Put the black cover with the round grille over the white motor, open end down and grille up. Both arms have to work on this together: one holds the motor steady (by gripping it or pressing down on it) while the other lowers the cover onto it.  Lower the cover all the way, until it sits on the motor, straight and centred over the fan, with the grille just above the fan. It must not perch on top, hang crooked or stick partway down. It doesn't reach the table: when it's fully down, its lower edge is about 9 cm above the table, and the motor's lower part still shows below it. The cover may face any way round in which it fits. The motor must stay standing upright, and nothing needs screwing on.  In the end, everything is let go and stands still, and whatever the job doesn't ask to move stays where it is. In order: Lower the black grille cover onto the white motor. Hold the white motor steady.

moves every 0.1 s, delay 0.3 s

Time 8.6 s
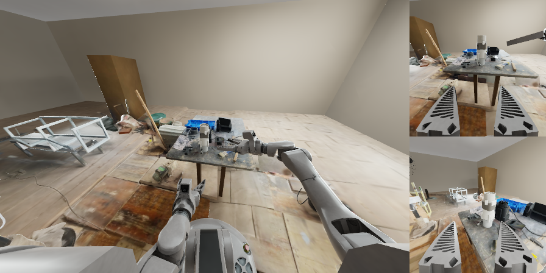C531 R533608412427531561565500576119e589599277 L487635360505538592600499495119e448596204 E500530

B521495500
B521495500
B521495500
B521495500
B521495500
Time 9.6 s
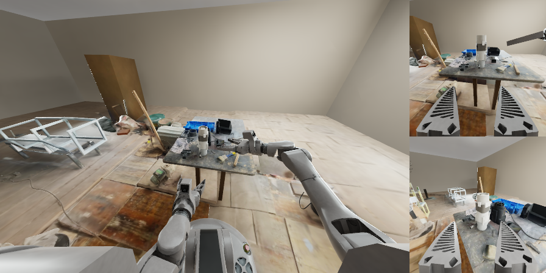C531 R533608412427531561565500576119e589599277 L487635360505538592600499495119e448596204 E500530

B521496500
B522495500
B522495500
B522495500
B521495500
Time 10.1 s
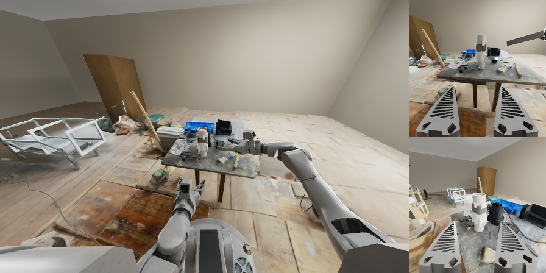C531 R533608412427531561565500576119e589599277 L487635360505538592600499495119e448596204 E500530

B521495500
B521495500
B521495500
B521495500
B521495500
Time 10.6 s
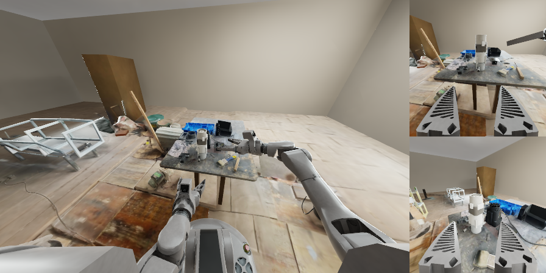C531 R533608412427531561565500576119e589599277 L487635360505538592600499495119e448596204 E500530

B521495500
B521495500
B521495500
B522495500
B522495500
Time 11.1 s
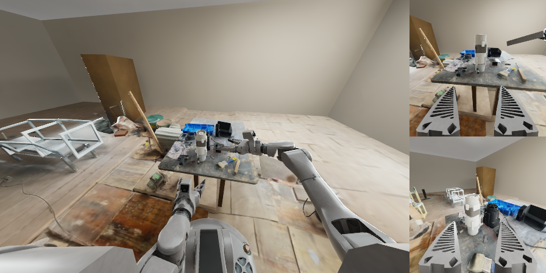C531 R533608412427531561565500576119e589599277 L487635360505538592600499495119e448596204 E500530

B522495500
B521495500
B521495500
B521496500
B521496500
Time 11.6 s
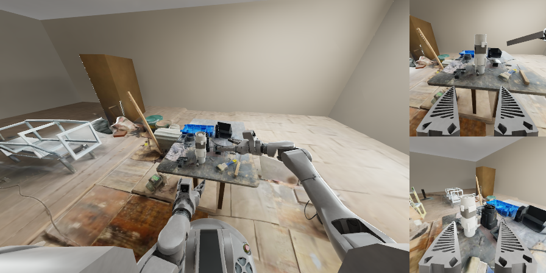C531 R533608412427531561565500576119e589599277 L487635360505538592600499495119e448596204 E500530

B521496500
B521495500
B521495500
B521495500
B521495500
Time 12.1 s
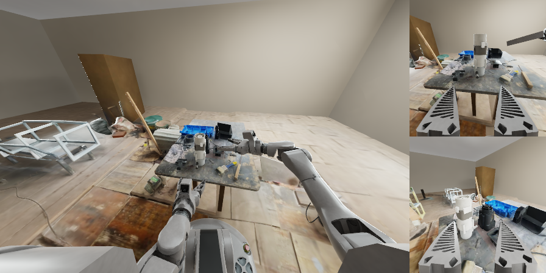C531 R533608412427531561565500576119e589599277 L487635360505538592600499495119e448596204 E500530

B521495500
B521495500
B521495500
B522495500
B522495500
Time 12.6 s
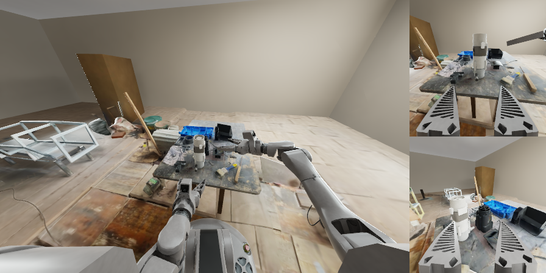C531 R533608412427531561565500576119e589599277 L487635360505538592600499495119e448596204 E500530

B522495500
B521495500
B521495500
B521495500
B521495500
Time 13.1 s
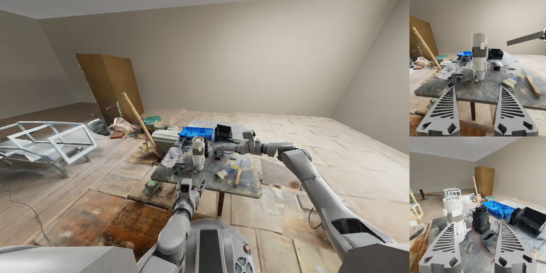C531 R533608412427531561565500576119e589599277 L487635360505538592600499495119e448596204 E500530

B521495500
B521495500
B521496500
B521496500
B521496500
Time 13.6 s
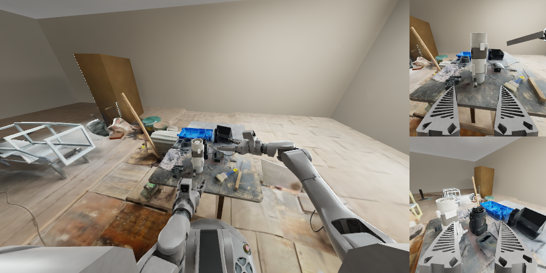C531 R533608412427531561565500576119e589599277 L487635360505538592600499495119e448596204 E500530

B522495500
B522495500
B522495500
B521495500
B521495500
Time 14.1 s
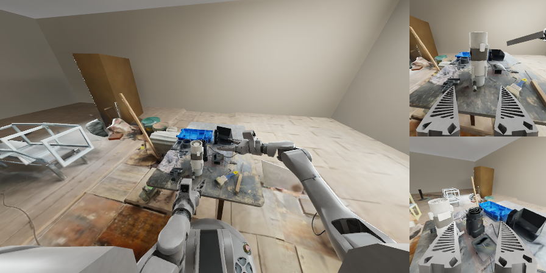C531 R533608412427531561565500576119e589599277 L487635360505538592600499495119e448596204 E500530

B516496500
B511497500
B507498500
hold
hold
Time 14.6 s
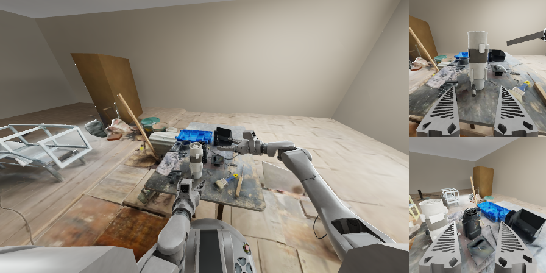C531 R533608412427531561565500576119e589599276 L487635360505538592600499495119e448596204 E500530

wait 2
R487505505 L501508510
R473510509 L503515521
R477508508 L502512521501500499500
R478507509 L502508520
R475510511 L502509519
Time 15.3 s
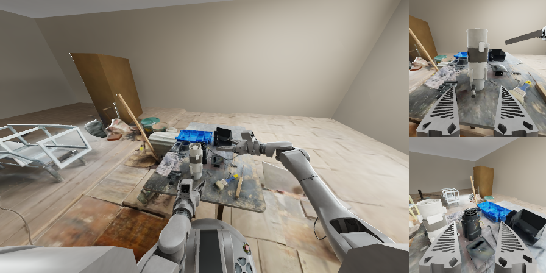C531 R527610413427531561564500577119e587599278 L488639363505539592600500494119e448597206 E500530

R473510510 L502509519
R481506508501500501500 L502506516
R485505507 L501502509
R487505506 L501500504
R488504505 L500499502
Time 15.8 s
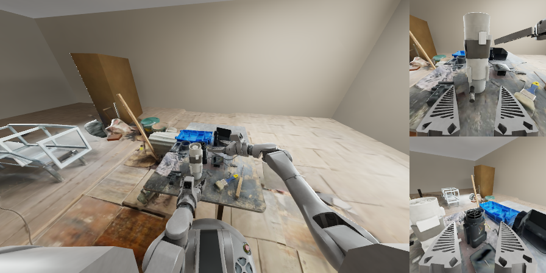C531 R517614416427530561564501577119e581600280 L488643370505538592600499494119e449601213 E500530

R491503505 L500500502
R493503504 L500499502
R495503504 L500499502
R495503503
R495502503
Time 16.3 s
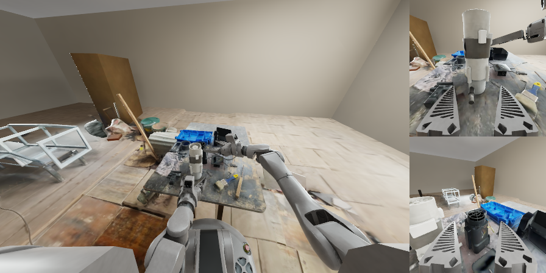C531 R511616418426530561564501577119e577600281 L488643372506538592600499494119e450601215 E500530

R495502503
R495502503
R497502502
hold
hold
